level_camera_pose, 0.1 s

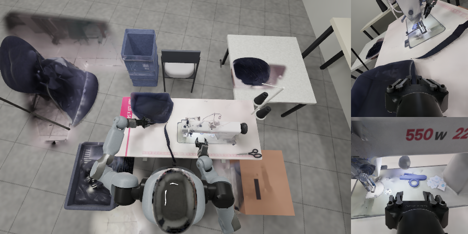R 233 1303 312, 9 67 74, 99 0 -13, 56. L -146 1302 445, 81 54 22, -9 49 -86, 13. Camera 1337, 2 94 35, 100 -2 0
R558826328509567574599500487056 L464826361581554522491549414013

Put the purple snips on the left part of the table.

R560827334510567574599500487054 L464826361581554522491549414000
